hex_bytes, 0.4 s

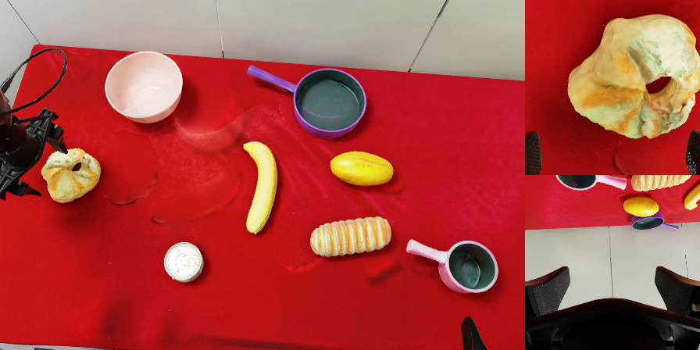R 301 582 20, 0 50 87, -100 -7 4, 100. L -386 762 301, 8 100 -2, 39 -1 92, 81. Camera 863, 0 93 36, 100 0 0

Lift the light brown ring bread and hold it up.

8008008008008008000008117E7A358288097F7335
